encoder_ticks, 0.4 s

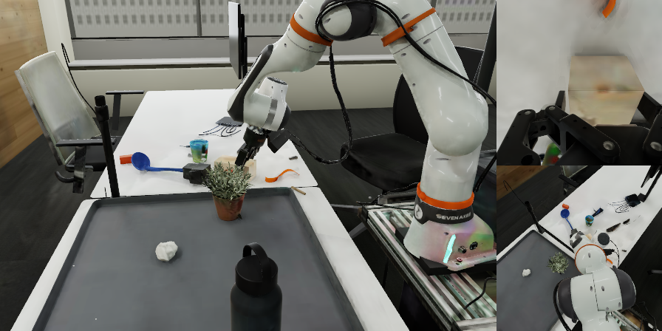R joints -36 33 -11 -117 54 166 -63, 420 -501 27, 29 -19 -94, 52 86 -1, 88. Camera 550 759 593, -11 -91 -40, -99 12 0
1640,2429,1922,718,2657,3936,1327,88

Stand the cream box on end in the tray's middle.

1635,2447,1926,739,2665,3937,1320,88
